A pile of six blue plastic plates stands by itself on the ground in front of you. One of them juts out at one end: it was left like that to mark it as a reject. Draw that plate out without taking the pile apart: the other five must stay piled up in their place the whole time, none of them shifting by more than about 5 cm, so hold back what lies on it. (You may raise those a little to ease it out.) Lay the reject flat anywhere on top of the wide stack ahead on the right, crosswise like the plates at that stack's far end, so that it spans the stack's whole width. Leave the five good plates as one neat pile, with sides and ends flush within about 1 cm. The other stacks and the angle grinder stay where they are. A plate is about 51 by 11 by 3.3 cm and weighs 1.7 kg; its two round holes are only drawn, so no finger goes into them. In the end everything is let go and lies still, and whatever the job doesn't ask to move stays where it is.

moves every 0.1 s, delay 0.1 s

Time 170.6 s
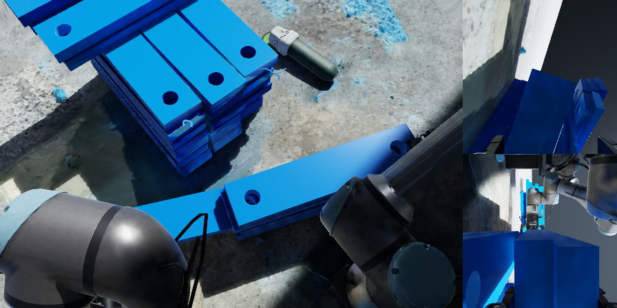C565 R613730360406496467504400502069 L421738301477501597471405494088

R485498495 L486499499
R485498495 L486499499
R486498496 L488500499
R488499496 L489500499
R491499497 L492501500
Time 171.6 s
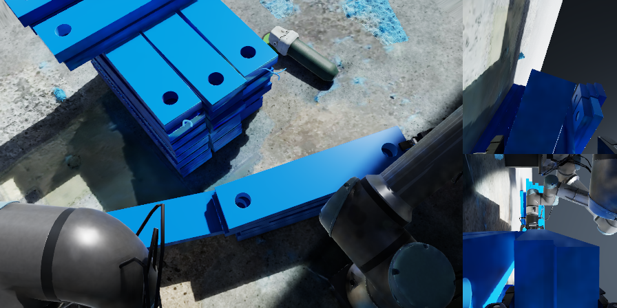C565 R608730358406496467503400502069 L416739301477501597471405494088

R506499503 L500502501
R508499504
R510499504
R511500504
R511501504
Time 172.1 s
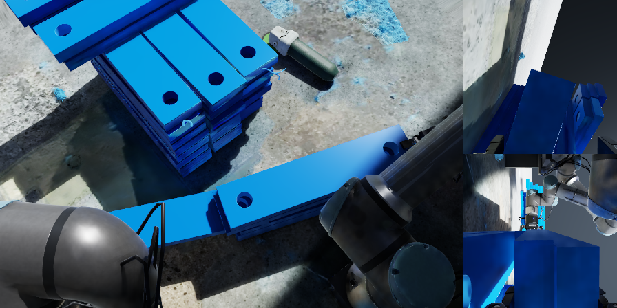C565 R610729359406496467503400501069 L416739301477501597471405494088

R512501504
R512501504
R512501504
R512501504
R512500504
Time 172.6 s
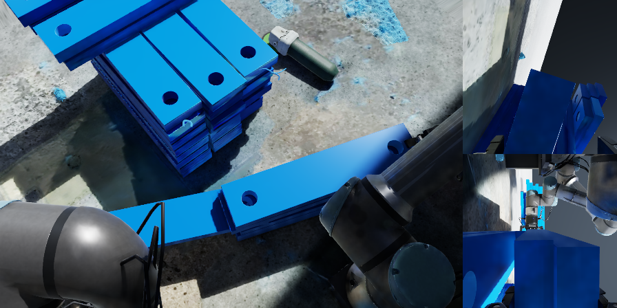C565 R613730360406496467503400501069 L416739301477501597471405494088

R511500504
R511500504
R511501504
R512501504
R512501504
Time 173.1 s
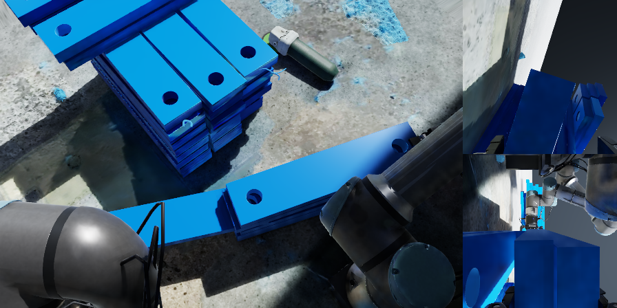C565 R616730361406496467503400501069 L416739301477501597471405494088

R512501503
R512501503
R512501503
R512500504
R512500504
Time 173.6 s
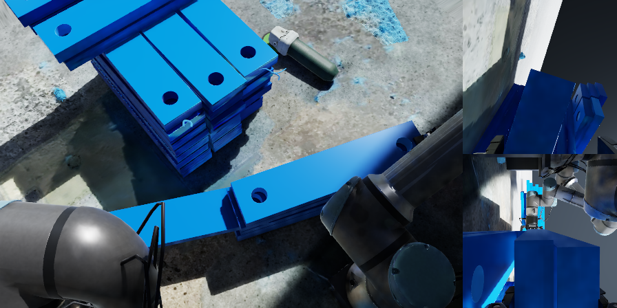C565 R619730362406496467503400501069 L416740301477501597471405494088

R511500504
R511500504
R511501504
R512501504
R511501503
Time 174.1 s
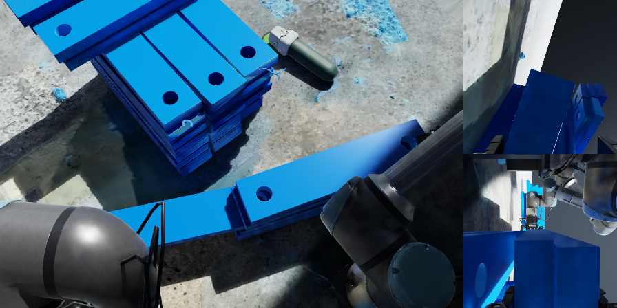C565 R622730363406496467503400501069 L416739301477501597471405494088

R510501503
R507501502
R505501501
R504501501
R503500500
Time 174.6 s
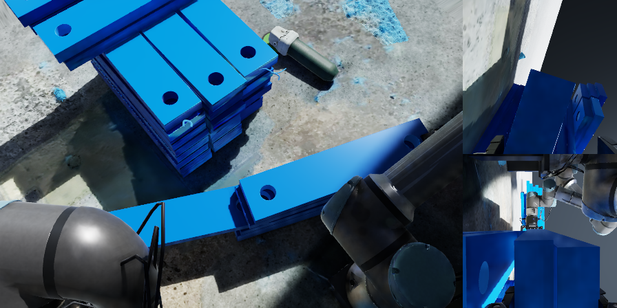C565 R624730364406496467503400501069 L416739301477501597471405494088

R502500500
R502500500
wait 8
L501503498501500497488
L501506495502499494488
L500508495504499487488
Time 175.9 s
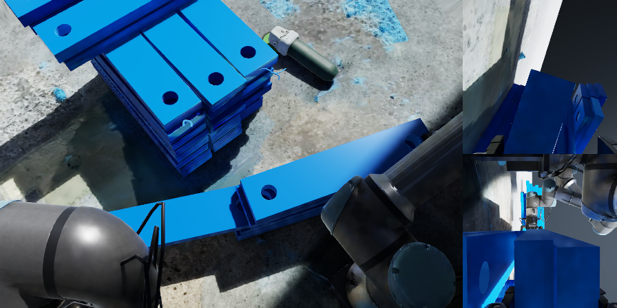C565 R624730364406496467503400502069 L416740301477500597470405493088

L498509495505499482490
L496508496506498477500
L495508496507498475500
L495508497508498473500
L495508497508498473500
